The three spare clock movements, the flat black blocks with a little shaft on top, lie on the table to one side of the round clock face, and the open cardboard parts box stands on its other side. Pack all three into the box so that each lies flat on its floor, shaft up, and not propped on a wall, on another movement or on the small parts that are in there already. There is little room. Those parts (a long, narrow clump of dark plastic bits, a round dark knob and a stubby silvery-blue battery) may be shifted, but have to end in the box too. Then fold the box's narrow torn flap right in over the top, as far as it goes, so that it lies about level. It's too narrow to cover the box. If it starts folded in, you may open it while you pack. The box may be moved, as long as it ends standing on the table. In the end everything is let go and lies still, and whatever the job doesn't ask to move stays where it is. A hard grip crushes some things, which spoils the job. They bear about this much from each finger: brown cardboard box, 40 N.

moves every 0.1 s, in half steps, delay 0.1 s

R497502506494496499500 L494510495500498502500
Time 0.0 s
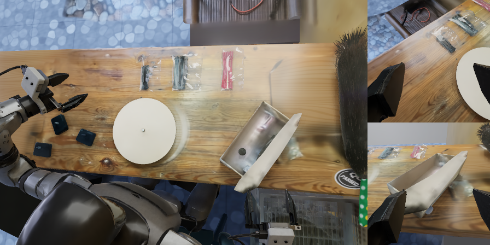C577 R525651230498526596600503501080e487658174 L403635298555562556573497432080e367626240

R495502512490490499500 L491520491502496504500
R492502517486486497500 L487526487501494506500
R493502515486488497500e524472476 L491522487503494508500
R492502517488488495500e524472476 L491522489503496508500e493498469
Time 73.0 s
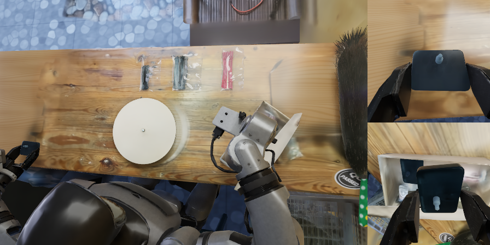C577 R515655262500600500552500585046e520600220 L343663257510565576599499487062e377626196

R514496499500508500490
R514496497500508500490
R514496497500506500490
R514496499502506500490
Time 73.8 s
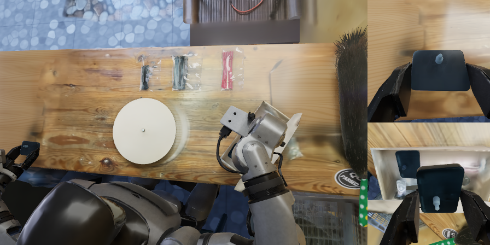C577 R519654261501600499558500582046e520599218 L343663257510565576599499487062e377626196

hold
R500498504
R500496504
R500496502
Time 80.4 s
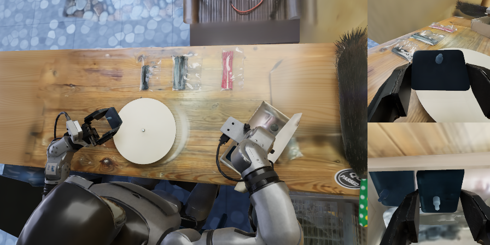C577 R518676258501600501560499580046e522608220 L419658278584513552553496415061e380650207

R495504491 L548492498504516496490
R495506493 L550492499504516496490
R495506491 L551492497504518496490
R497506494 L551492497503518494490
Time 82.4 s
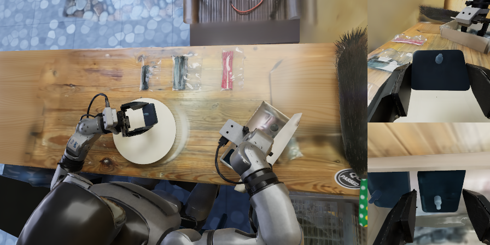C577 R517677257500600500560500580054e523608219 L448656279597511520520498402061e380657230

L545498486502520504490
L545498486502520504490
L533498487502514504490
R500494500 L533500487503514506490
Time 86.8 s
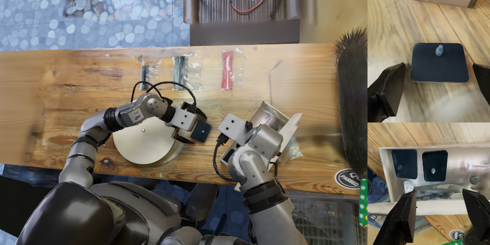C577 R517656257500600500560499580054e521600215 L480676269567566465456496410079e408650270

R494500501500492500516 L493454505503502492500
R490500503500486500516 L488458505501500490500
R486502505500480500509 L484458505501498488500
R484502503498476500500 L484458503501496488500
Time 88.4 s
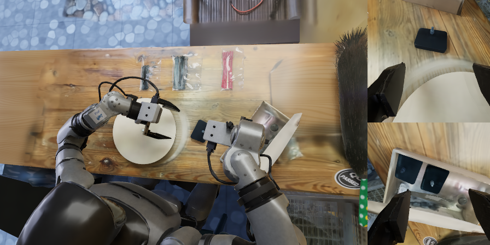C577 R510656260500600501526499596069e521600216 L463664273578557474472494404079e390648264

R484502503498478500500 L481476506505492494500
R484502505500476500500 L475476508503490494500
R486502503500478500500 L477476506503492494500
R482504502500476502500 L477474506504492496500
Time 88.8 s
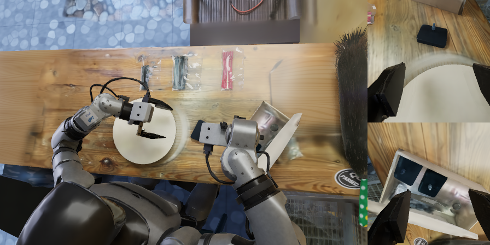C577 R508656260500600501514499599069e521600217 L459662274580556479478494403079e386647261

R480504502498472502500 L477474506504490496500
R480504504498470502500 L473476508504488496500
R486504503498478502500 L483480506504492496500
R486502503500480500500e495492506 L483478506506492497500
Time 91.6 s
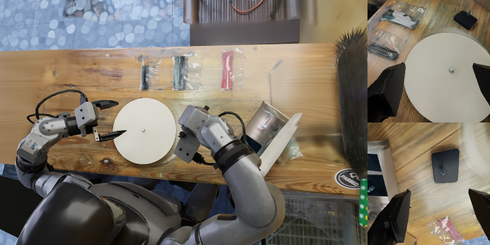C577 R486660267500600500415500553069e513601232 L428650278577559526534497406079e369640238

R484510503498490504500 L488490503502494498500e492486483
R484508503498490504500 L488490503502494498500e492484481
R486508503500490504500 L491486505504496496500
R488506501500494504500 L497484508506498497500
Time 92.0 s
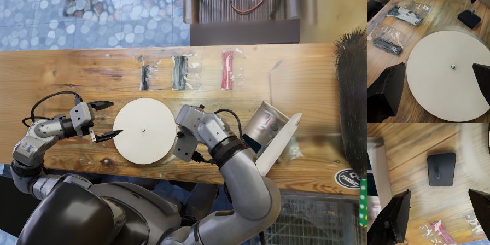C577 R484662268500600499412500547069e512602235 L425650278575560529538497408079e368638235

R490506499 L499490506
R490508499 L500494504
R490510499 L500494502
R490510499 L502494502e495488493
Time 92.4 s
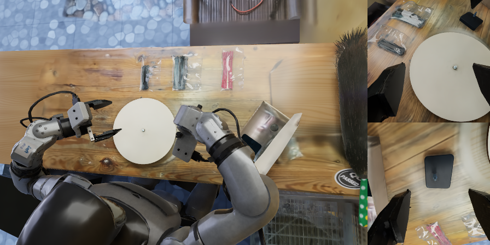C577 R482663268500600499410500545069e512602235 L425649278575559531539498408079e368638234

R492510499 L502494504e495486493
R492510499 L502494502
R492512499 L502494502
R492512499
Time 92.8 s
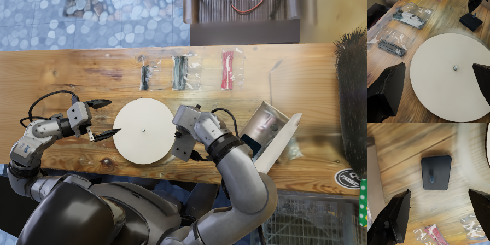C577 R481664269499600500410500544069e511603236 L425648279575558531539499408079e368637234

R492512497
R492510497
R494508497
R494506495
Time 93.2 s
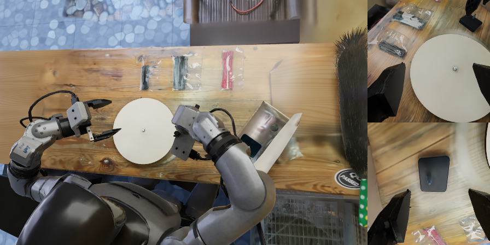C577 R481666269499600500411499545069e511604237 L425648279576558531539499408079e368637233

R496504496
R498502496
R496502496
R496502496
R498502496
R498502496
hold
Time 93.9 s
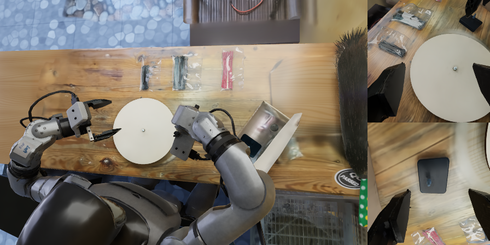C577 R480666269499600500411499545069e511604237 L425648279575558531539499408079e368636233

hold
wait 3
R502512500
R504524500
R508528501
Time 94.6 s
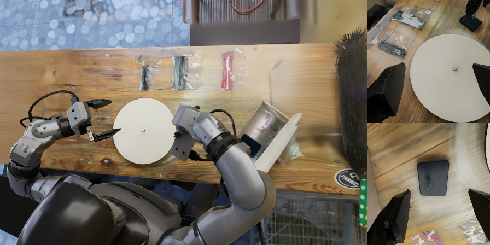C577 R480667268498600498411499545069e511605237 L425648279575558531539499408079e368636233

R506530503
R506532505
R506530505
R506526505
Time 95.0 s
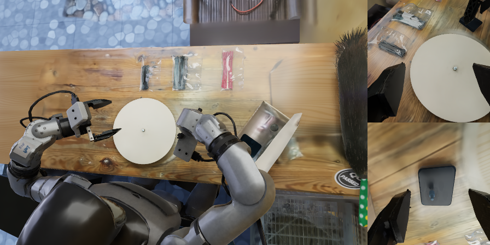C577 R481673268497600498411498545069e511608238 L425648279575558531539499408079e368636233

R506524505
R504518504
R503512506
R502506504502500498461
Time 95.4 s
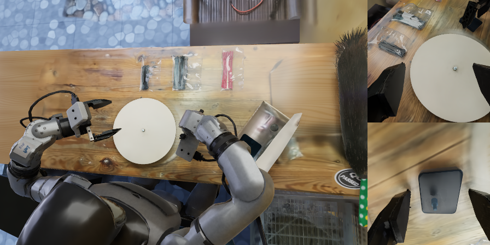C577 R481677268497600498411498545069e511610238 L425648279575558531539499408079e368636233

R502502504502500498461
R502500504502500498475
R500500502500498498485
R500500502500498498485
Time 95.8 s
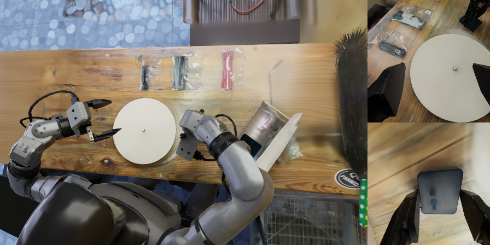C577 R482677268498600499411499546046e511610239 L425648279575558531539499408079e368636233

R500500502500498498485
R500492502
R500482502
R500470502
R498462500
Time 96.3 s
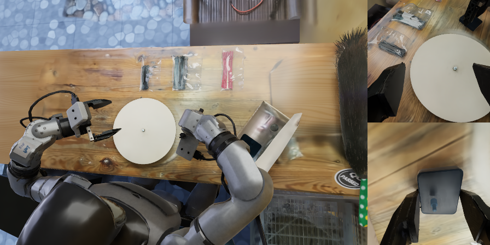C577 R482676269499600499411500546046e511609239 L425648279575558531539499408079e368636233

R496460500
R494462497e507492491
R494464499e507494491
R498464500502504504490
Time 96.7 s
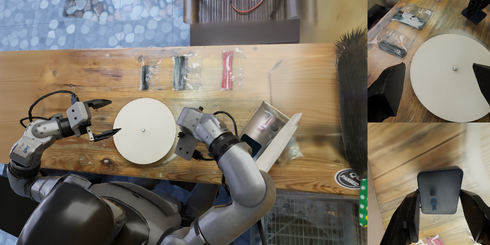C577 R482670269500600499411500546046e512607237 L425648279575558531539499408079e368636233

R504464498500510502490
R506462499500512502490
R504462500500512502490
R504468500502510502490
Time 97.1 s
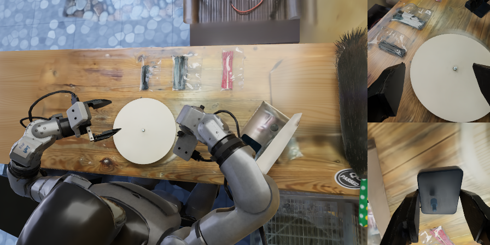C577 R483665268499600499413500550046e513605235 L425648279575558531539499408079e368636233

R510472499502518502490
R516476497500528502490
R518478498500528502490
R520482498500532502490
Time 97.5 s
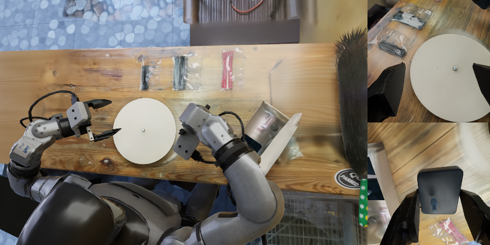C577 R486661268499600499420500560046e514603233 L425648279575558531539499408079e368636233

R524484498500534502490
R518488498500528500490
R520490498500530500490
R524490496500534500490
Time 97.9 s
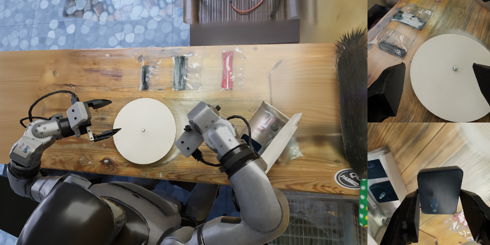C577 R490659268499600500432500574046e515601230 L425648279575558531539499408079e368636233

R522492498500528502490e501484484
R520492498500528502490e501484486
R524494496500534502490
R522496498500530502490
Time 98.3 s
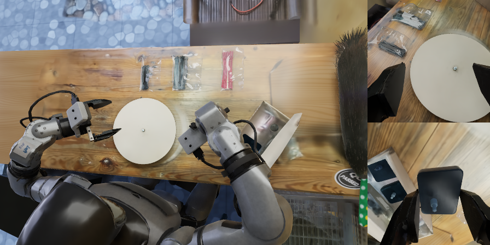C577 R494658268499600499446500584046e516599228 L425648279575558531539499408079e368636233

R522494498500530500490
R524492498502534500490
R520492498502528500490
R520494498500530500490
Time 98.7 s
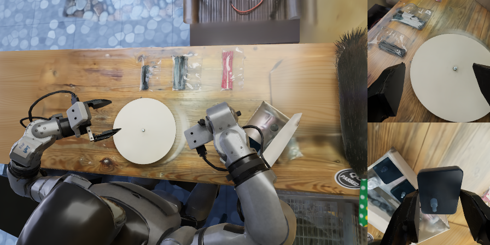C577 R499657267500600500464500593046e517599225 L425648279575558531539499408079e368636233

R524494498500534500490
R522492500502528502490
R524492500502530502490
R528492501502534500490
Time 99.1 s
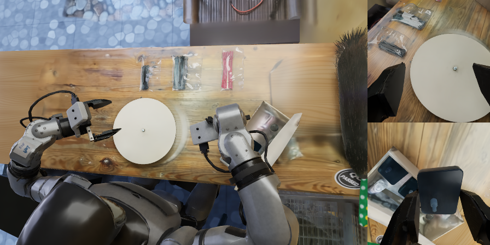C577 R503657267500600499480501598046e518599224 L425648279575558531539499408079e368636233

R524492500502530500490
R524492500502532500490
R528492501502536500490
R524492502502530500490
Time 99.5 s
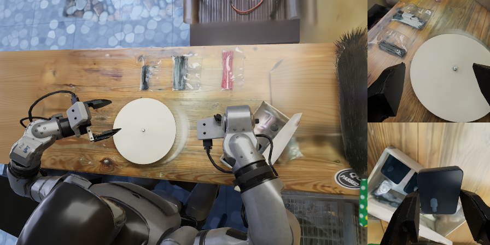C577 R507657266500600499498501600046e518599223 L425648279575558531539499408079e368636233

R524492502502528500490
R524490502502530500490
R526490500502530500490
R524492500502530500490
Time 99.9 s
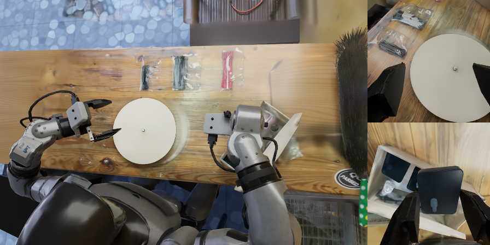C577 R511656266500600499515501599046e518598222 L425648279575558531539499408079e368636233

R522492500502528500490
R522492502502526500490
R520492502502522500490
R518492502502520500490
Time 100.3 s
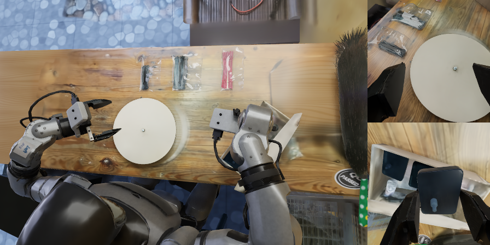C577 R514656266500600499530501595046e519598222 L425648279575558531539499408079e368636233

R516494501502520500490
R516494501502520500490
R514494501502518500490
R514494501502516500490
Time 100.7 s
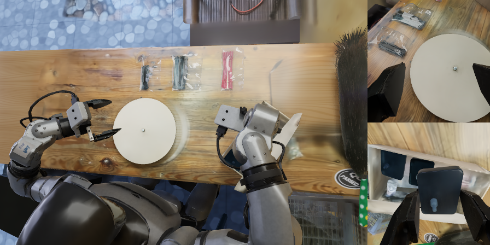C577 R517655265500600499540501592046e519598221 L425648279575558531539499408079e368636233

R514494501502516500490
R510494501502510500490
R510494501502512500490
R512494501502512500490e494490499
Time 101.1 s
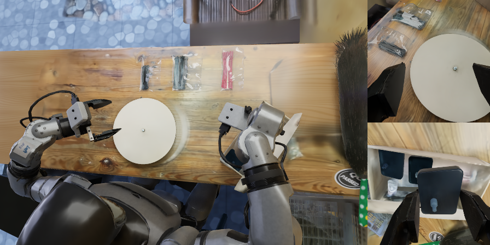C577 R518655265500600499546501589046e519598221 L425648279575558531539499408079e368636233

R514494501502516500490e494490499
R514496501502516500490
R512498501500514502490
R512496503502514500490
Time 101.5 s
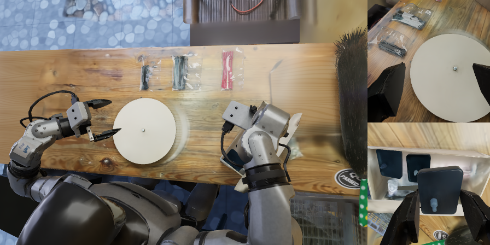C577 R521654265500600499553500585046e518597221 L425648279575558531539499408079e368636233

R512496501502514500490
R508498501500510500490
R506496501
R504498500
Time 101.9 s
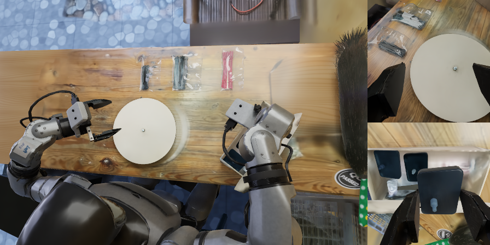C577 R522654265500600500558500582046e518597222 L425648279575558531539499408079e368636233

hold
hold
R504510504
R505520509
R505528511
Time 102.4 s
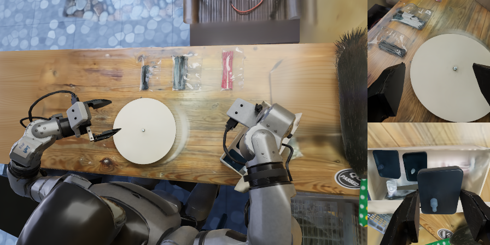C577 R522655265501600499559500581046e518598222 L425648279575558531539499408079e368636233

R505528514502498500490
R503528514
R503530512
R501530510
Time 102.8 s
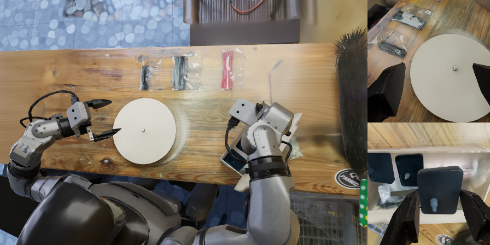C577 R523661267501600498559501581046e518601225 L425648279575558531539499408079e368636233

R501524510
R499522508
R499526506
R500530504
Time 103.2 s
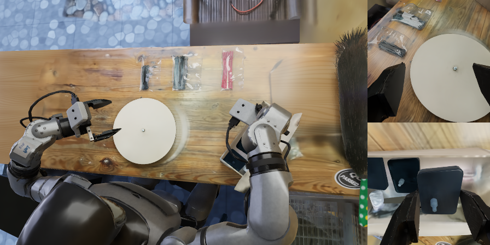C577 R524666267501600499559501581046e518603226 L425648279575558531539499408079e368636233

R497520506
R497518506
R500524504
R500524504
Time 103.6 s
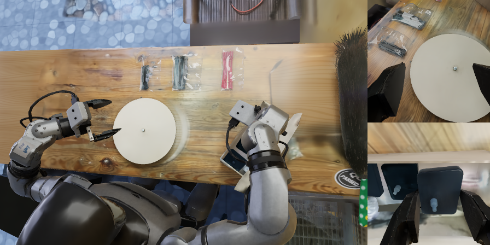C577 R524671267501600499559501581046e519605227 L425648279575558531539499408079e368636233

R499522506
R497520506
R498518504
R498514504
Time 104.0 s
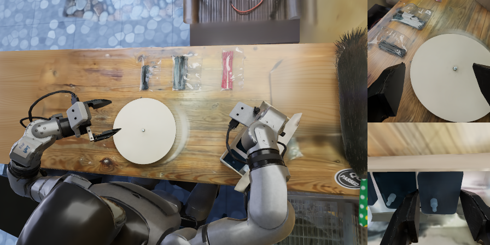C577 R524675267501600499559501581046e519608228 L425648279575558531539499408079e368636233

R498510504
R498508504
R498504504
R498504502
